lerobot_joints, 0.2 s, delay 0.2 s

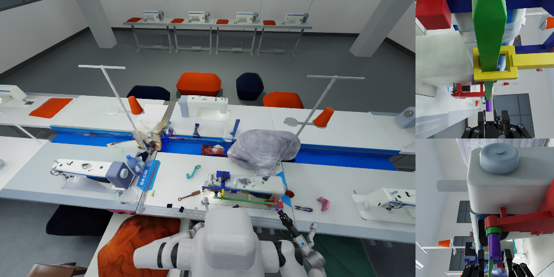R joints -66 19 38 -110 106 46 44, 214 -372 178, 92 40 2, 2 0 -100, 26. L joints 1 41 63 -126 -106 -11 -2, 249 -101 182, 52 -86 -1, -1 -1 100, 23. Camera -42 72 1210, 64 0 -77, -1 -100 -1
{"right_j1.pos": -66.0, "right_j2.pos": 18.9, "right_j3.pos": 38.1, "right_j4.pos": -110.1, "right_j5.pos": 105.8, "right_j6.pos": 46.4, "right_j7.pos": 44.0, "right_grip.pos": 38, "left_j1.pos": 0.9, "left_j2.pos": 40.8, "left_j3.pos": 62.9, "left_j4.pos": -126.1, "left_j5.pos": -105.8, "left_j6.pos": -10.8, "left_j7.pos": -1.7, "left_grip.pos": 33}

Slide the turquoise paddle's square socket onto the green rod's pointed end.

{"right_j1.pos": -66.7, "right_j2.pos": 18.8, "right_j3.pos": 38.5, "right_j4.pos": -109.6, "right_j5.pos": 105.3, "right_j6.pos": 46.8, "right_j7.pos": 45.1, "right_grip.pos": 37, "left_j1.pos": 0.9, "left_j2.pos": 40.8, "left_j3.pos": 62.9, "left_j4.pos": -126.1, "left_j5.pos": -105.8, "left_j6.pos": -10.8, "left_j7.pos": -1.7, "left_grip.pos": 33}
